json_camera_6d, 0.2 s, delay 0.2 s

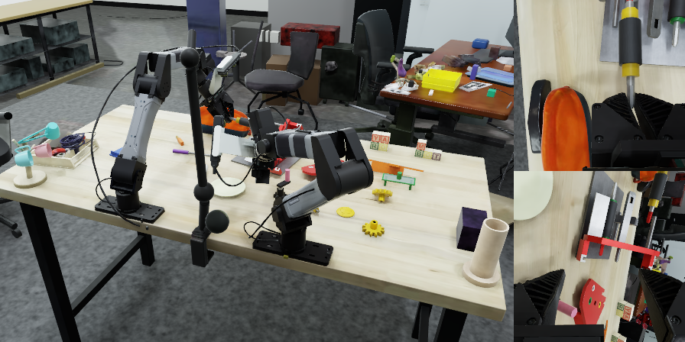R 17 -49 1341, -6 4 100, 5 -100 5, 93. L -95 -192 1604, 61 72 33, -42 65 -63, 9. Camera 740, 0 -87 -49
{"right": {"position": [0.017, -0.049, 1.341], "rotation": [-0.997, -0.054, -0.054, 0.052, -0.998, 0.046], "gripper": 0.093}, "left": {"position": [-0.095, -0.192, 1.604], "rotation": [0.668, -0.248, -0.702, -0.425, 0.647, -0.633], "gripper": 0.009}}

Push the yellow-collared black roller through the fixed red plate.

{"right": {"position": [0.017, -0.049, 1.341], "rotation": [-0.997, -0.054, -0.056, 0.052, -0.998, 0.047], "gripper": 0.093}, "left": {"position": [-0.055, -0.178, 1.601], "rotation": [0.542, -0.235, -0.807, -0.491, 0.691, -0.531], "gripper": 0.000}}
